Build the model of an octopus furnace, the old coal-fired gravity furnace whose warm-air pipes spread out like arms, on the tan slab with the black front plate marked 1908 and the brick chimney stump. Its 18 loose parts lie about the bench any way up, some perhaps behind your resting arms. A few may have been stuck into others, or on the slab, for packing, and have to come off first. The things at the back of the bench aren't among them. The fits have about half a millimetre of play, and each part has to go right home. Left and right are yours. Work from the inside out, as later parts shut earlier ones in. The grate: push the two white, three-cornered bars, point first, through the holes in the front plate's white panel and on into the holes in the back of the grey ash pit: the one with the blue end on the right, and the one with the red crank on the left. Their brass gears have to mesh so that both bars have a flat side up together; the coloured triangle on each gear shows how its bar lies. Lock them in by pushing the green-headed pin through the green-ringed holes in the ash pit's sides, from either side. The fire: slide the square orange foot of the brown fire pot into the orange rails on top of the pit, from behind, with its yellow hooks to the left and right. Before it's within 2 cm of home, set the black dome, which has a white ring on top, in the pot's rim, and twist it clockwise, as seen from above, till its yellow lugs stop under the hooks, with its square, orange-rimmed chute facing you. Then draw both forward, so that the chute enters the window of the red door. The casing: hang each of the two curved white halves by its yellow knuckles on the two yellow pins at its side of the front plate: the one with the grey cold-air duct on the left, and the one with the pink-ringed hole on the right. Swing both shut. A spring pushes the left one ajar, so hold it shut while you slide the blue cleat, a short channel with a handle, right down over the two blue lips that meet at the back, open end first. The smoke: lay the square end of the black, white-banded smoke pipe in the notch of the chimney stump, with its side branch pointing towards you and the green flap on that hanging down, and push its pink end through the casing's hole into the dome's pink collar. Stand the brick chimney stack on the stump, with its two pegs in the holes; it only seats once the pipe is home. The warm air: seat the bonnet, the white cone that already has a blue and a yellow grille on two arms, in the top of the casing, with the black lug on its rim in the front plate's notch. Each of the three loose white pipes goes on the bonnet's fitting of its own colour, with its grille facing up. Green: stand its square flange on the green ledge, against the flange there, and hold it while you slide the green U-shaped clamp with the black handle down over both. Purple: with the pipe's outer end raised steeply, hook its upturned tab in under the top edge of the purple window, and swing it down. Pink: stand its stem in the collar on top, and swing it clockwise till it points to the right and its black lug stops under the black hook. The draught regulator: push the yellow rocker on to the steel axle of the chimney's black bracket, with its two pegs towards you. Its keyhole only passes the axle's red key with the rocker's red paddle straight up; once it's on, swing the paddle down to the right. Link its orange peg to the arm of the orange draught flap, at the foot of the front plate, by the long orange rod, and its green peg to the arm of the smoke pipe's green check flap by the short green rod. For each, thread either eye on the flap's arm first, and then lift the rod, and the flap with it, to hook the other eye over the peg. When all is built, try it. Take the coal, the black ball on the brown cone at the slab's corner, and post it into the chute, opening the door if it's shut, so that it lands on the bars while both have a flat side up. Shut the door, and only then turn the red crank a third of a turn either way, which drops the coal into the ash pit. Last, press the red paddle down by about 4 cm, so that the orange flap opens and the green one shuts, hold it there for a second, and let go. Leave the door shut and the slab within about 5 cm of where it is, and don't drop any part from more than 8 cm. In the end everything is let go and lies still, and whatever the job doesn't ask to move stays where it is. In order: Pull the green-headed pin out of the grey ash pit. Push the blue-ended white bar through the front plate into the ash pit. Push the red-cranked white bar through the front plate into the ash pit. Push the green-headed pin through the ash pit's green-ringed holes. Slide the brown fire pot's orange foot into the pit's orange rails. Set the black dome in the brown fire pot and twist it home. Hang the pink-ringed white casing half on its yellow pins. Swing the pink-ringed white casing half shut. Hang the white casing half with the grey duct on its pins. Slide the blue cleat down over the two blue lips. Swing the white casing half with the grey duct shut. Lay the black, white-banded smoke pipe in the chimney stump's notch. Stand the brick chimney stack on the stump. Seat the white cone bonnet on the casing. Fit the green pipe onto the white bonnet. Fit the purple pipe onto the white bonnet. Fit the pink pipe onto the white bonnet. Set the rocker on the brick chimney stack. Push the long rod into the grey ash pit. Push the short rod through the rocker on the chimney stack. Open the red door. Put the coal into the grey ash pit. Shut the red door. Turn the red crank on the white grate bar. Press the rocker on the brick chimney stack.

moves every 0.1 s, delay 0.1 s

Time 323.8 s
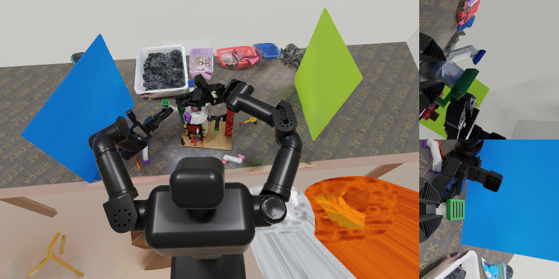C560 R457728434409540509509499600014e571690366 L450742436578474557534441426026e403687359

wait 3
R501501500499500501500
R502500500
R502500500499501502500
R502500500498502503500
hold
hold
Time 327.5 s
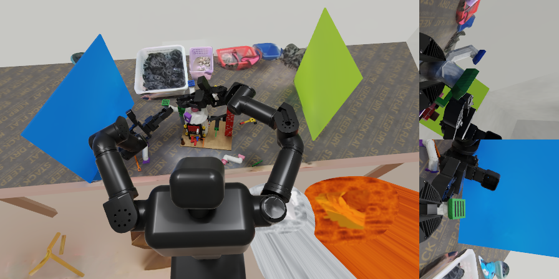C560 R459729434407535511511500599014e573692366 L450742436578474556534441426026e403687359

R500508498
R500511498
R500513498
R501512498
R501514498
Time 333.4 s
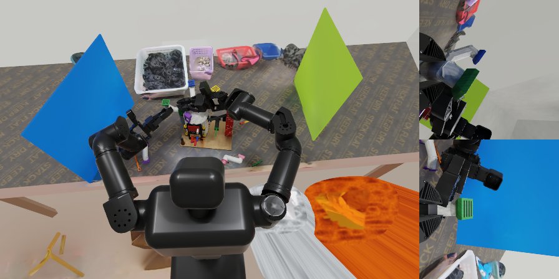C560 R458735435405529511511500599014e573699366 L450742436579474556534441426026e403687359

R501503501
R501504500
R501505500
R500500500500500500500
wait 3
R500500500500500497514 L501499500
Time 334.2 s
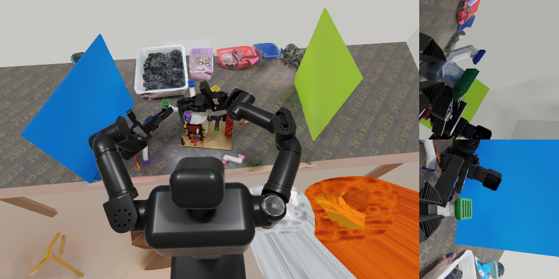C560 R458734435405529511511500599014e573698366 L450742436579474556534441426026e403687359

R500501500499500494511
R499499500500500493509
R498496500500500493500 L501498500
R497494501500500493500 L501498500
R497493501500500493500 L502498500
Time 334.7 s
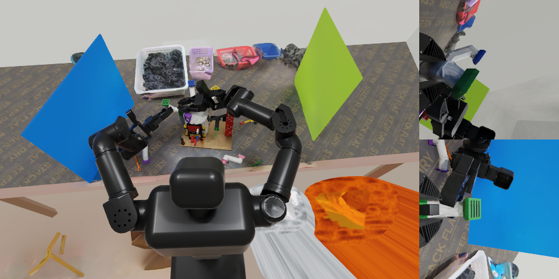C560 R459737434410542510512501599024e571693366 L450742436578475557534441427026e403687359

R497493501500500494500 L502498500
R498493501500500494500 L501498500
R498493501501500497500 L501498500
R497492502 L501498500
R498495501 L501498500
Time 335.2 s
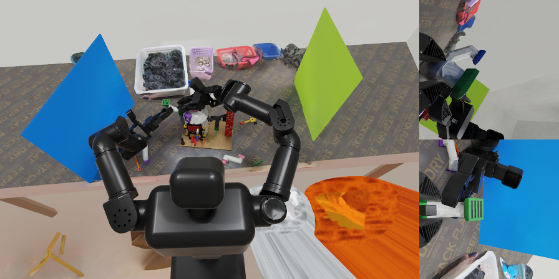C560 R459737434414551510512500599025e569688367 L450742436578475557534441427026e403687359

R497494501
R497494501
R497494501
R498495501
R499497501
R499498500
hold
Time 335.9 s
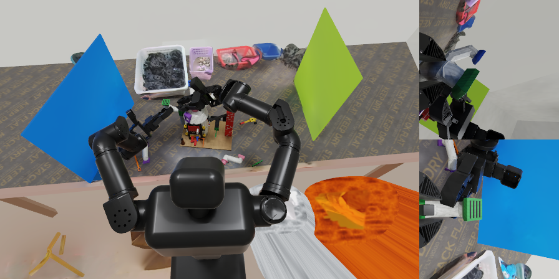C560 R458736435414550510512500599025e569688367 L450741436578475557534441427026e403687359

hold
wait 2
L500500500500500500516
L500500500500500500516
L500501500500500500513
L500501499500500500505
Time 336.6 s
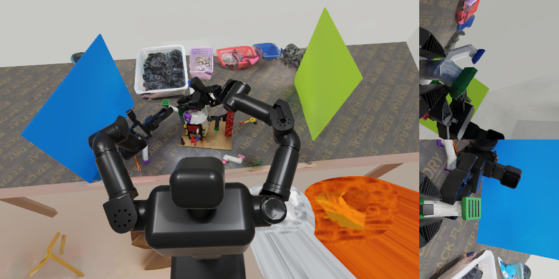C560 R458736434414550510512500599025e569688367 L450741436578474557534441426040e403686359

L500501500
L499502500
hold
hold
hold
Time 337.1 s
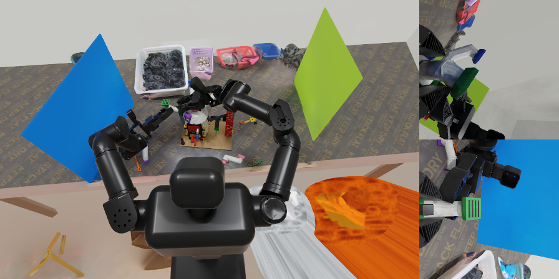C560 R458736434414550510512500599025e569688367 L450741436578474557534441426041e403687359

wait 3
L495501496
L490503492
L486505490
L486505490
L486505490
L486505490
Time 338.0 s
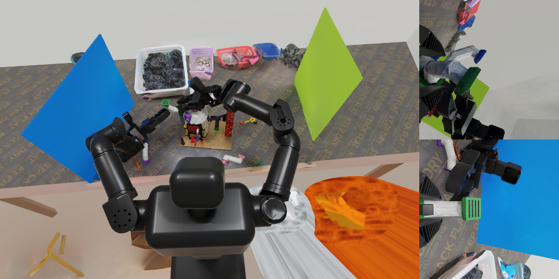C560 R458736434414550510512500599025e569688367 L445742433579474556534442426041e400687358

R506496500 L492504494
R512493499 L497503497
R514492500
R512494499
R509496499
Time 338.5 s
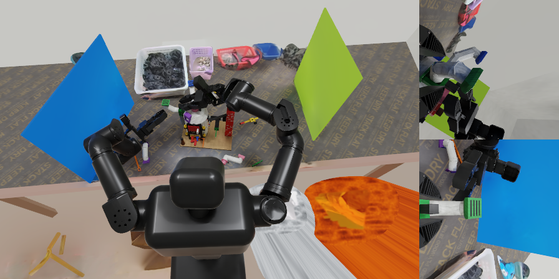C560 R462733434414550510512499599025e572687365 L443744431579474556534442426041e399688357

R506498500
R505498499
R506498499
R506498500
R506498500
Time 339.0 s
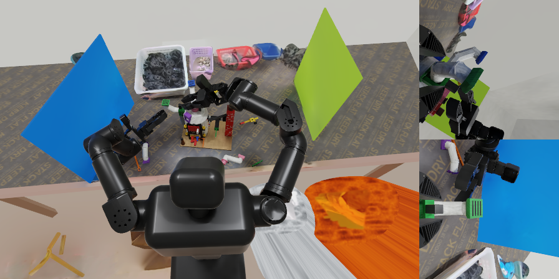C560 R465731434414550511512499599025e574686365 L443744431578474556534441426041e399688357

R506498499
R505498500
R503500500
hold
hold
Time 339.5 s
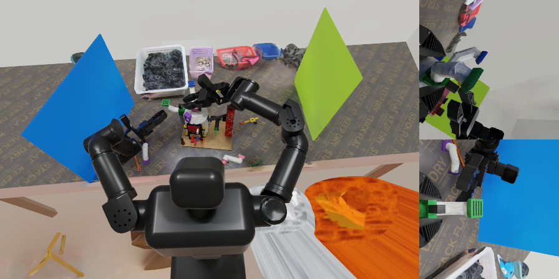C560 R466730434414550510512499599025e577685364 L443744431578474556534441426041e398688357

hold
R516497498 L498499498498498496500
R530493497 L496498495495496492500
R536491499 L496497494494496489500
R520495498 L498497497497498493500
R521495498 L498497497496498493500
R528494496 L497497495495496491500
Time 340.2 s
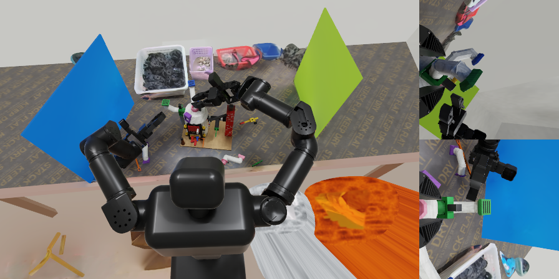C560 R478727432414549510512500599025e585683359 L441744428572470562530432433041e395688355

R537492499 L496496494494495489500
R521495498 L498497497497498493500
R521495498 L498497497497498493500
R528494496 L496497496495497491500
R537491499 L496497493494496489500e484501488
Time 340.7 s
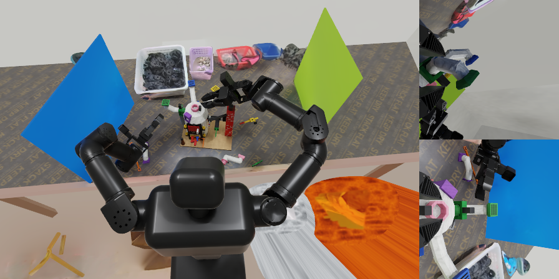C560 R492723430414549510511500599025e593682354 L439743426564466569523423441041e391688353

R521495499 L498496497497497493500e487502490
R521495499 L498497497496497493500
R528494496 L497497495495497491500
R537491499 L495497494494496489500
R521495499 L498497497497498493500
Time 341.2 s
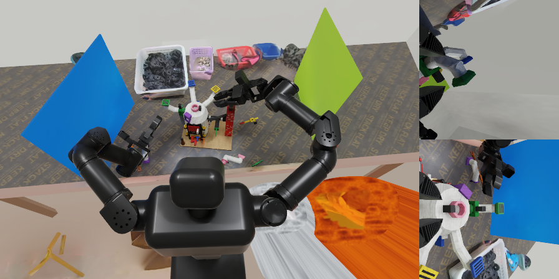C560 R508719428414550510511500599025e601682347 L436742423553464577513414451041e385688348

R521495499 L498497497497498493500
R528493497 L496497496495497491500
R536490499 L496497494494496489500e485503485
R522494500 L498497497496497494500e488504488
R522495500 L498497496496497493500
